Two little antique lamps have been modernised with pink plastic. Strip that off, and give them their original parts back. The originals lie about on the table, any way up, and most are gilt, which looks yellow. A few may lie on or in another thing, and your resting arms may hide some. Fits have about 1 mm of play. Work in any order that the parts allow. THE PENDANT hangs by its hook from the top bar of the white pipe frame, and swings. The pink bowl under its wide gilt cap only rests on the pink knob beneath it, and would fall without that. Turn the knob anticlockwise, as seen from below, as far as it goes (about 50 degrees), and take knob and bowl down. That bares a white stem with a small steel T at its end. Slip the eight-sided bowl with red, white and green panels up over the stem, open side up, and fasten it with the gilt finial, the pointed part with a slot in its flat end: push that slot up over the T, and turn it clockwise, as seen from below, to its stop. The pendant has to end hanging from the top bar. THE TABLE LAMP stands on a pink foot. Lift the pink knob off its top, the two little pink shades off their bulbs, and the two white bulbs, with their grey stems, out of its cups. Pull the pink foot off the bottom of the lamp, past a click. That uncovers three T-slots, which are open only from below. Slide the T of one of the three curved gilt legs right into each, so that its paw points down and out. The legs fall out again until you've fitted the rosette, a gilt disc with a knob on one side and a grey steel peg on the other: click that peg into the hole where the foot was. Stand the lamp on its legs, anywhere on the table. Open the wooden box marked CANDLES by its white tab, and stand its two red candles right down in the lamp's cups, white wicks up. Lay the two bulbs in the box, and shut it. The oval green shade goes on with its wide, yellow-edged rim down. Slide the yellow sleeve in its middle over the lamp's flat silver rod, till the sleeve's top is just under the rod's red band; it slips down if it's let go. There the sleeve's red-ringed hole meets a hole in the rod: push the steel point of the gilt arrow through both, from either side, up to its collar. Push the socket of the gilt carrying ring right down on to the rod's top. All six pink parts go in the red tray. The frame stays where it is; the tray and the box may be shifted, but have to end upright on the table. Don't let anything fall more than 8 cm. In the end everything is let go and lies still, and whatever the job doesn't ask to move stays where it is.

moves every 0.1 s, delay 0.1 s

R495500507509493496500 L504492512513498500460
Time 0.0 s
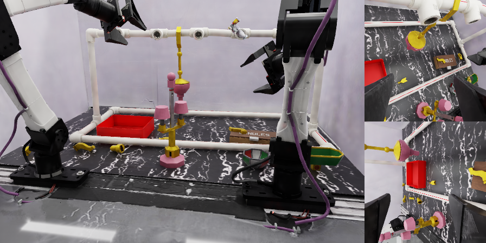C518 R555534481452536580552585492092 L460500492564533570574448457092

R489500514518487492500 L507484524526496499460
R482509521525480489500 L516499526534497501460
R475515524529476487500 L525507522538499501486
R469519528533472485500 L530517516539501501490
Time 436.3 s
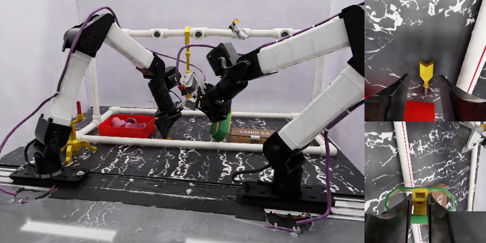C518 R521562454459563566518435574022 L487590488536593501497502400047

L503510499498501502500
L502508499
L501505498
L500502498
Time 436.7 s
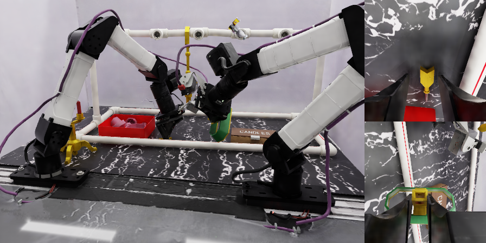C518 R521562454459563566518435574022 L488592488535594500497501400047

hold
hold
L499501499499501501462
L500501499499501501462
L499501499499501501472
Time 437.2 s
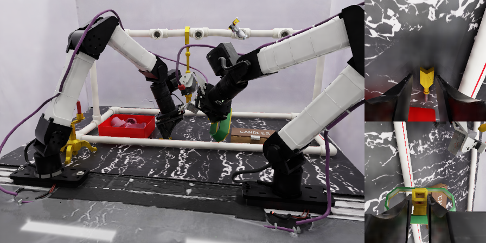C518 R521562454459563566518435574022 L488592488535594500497501400028

L498501498499501501490
L497501497499501501490
L497501497499501501490
L497501497
L498501497
L498501497
L498501497
L498501498
L499501499
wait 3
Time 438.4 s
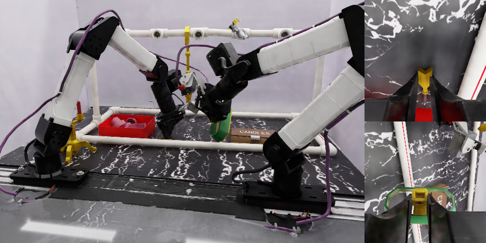C518 R521562454459563566518435574022 L488592488535594500496501400019

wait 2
L494493494498500502490
L489484489495500505490
L493471492496496503490
L500457498498493499490
L511447499500486492490
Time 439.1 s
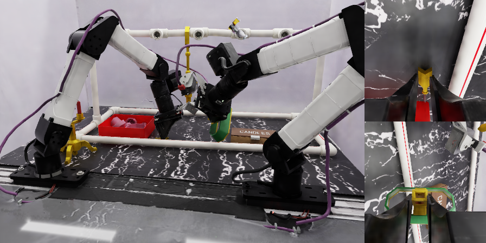C518 R521562454459563566518435574022 L485591485529595494496495400019

L517439494500479488490
L502441478495473485490
L488447466489470484490
L463462466483466485490
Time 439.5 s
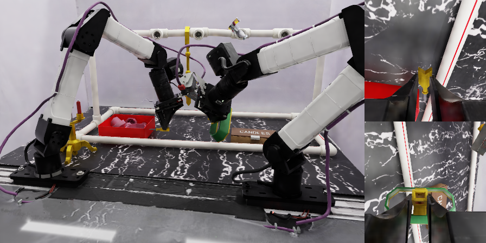C518 R521562454459563566518435574022 L485579482535594496512492401019

L448476474478463486490
L438484491477458486490
L436486498478455486490
L440479501482454485490
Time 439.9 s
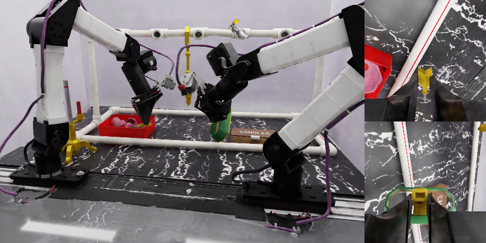C518 R521562454459563566518435574022 L470573474544590493539474411019

L445472504487453485490
L447464510492451488490
L447460513494450491490
L447457515494449495490
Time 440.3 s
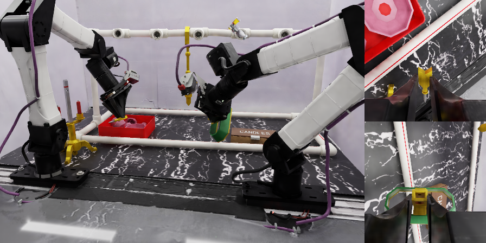C518 R521562454459563566518435574022 L447566476553584508575457449019

L446457515493449498490
L445454518495452502490
L442451523498454507490
L437454522501459511490
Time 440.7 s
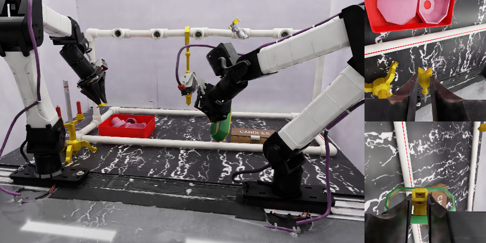C518 R521562454459563566518435574022 L430555480546585526589455492020

L432460519502464513490
R500500500 L434471513502471514490
R500501500499500501490 L437480510501476514490
R496500499497502503490 L449489507500482512490
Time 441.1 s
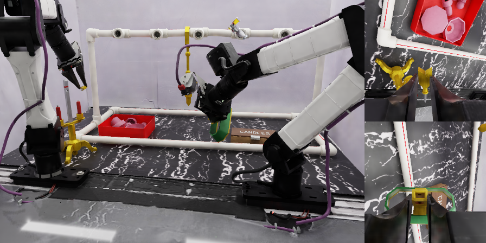C518 R521562454459563566518435574022 L412543485526588539591464521020

R492498498495503506490 L458493507500486509490
R471486498493502511490 L471494506502491507490
R450474499491500516490 L481493507503494505490
R426459501490499520490 L488493507504496504490
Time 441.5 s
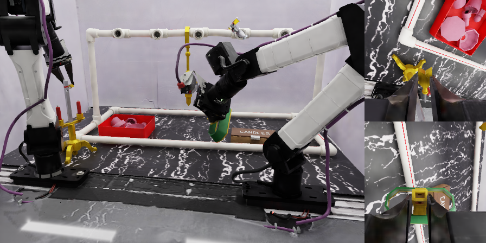C518 R518561454457563565522438575022 L402542485515591538590471533020

R413453499489498522490 L490493508505497504490
R409451498488499523490 L490493508505497503490
R410451497487500523490 L490493508505497503490
R411451495487502523490 L491493508505497503490
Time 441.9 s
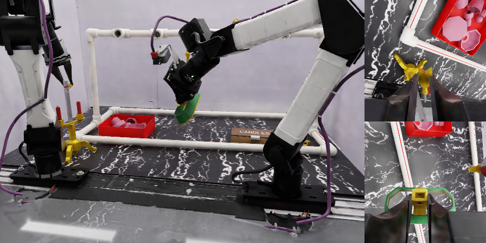C518 R492546456442557558530449581022 L401542485514591538590472534020

R411451494487502524490 L493494508504498503490
R409452493487502524490 L496496507504499502490
R410454494487502524490 L498497504
R409450494488502526490 L499499502
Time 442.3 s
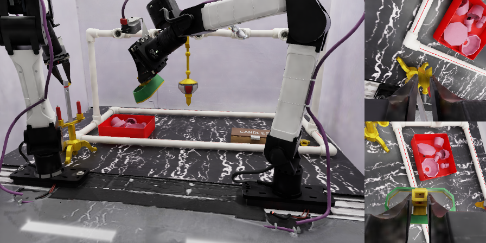C518 R463530457429547553539464585022 L399541486511591541590473535020

R410447493488502527490
R409446493490501529490
R408446494491501530490
R410456497495500529490 L501500498
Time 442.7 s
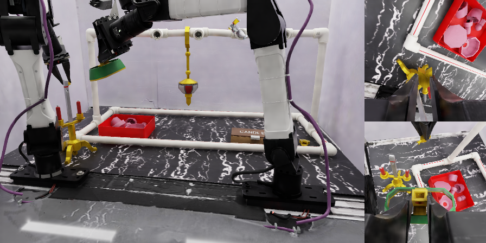C518 R435515456419533549545483587022 L399540487511590542590473534020

R412465500497500528490 L501500498
R439493500498500520490 L501501498
R464513499498501513490 L502501498
R487524496498502508490 L501501499
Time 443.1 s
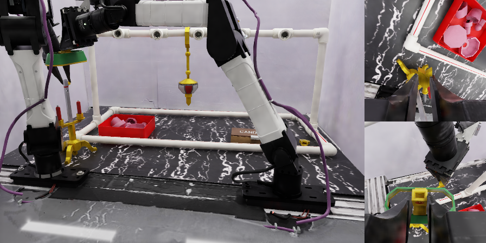C518 R411509457413516546546495589022 L399540487510590543590473534020

R494523496499502507490 L501502499
R498525495499502505490 L501503499
R501523493499502503490 L501503499
R501506493500501505490 L501503499
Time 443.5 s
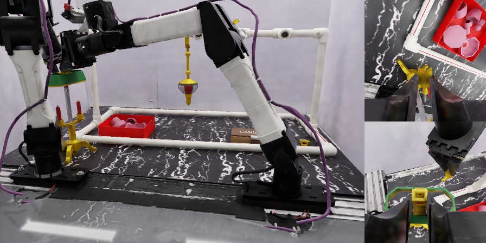C518 R410524458413519546546497589022 L399540487510590543590473534020

R501491493501501506490 L501502499
R502491492500501504490 L501502499
R502491492
R502491492
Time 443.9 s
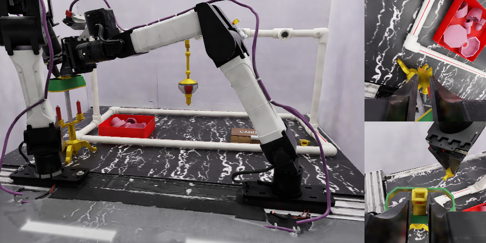C518 R409526458413516546547497588022 L399540487510590542590473534020

R503491492
R502491492
R502491493
R501492497
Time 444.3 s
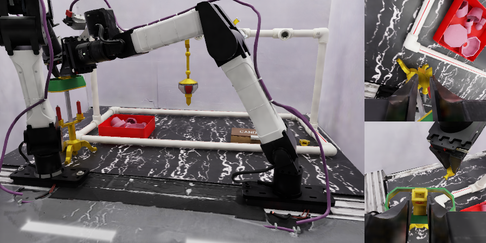C518 R410526457413516547547498588022 L399541487511590542590473534020

R501494500
R501496502
R501499502
R500500502
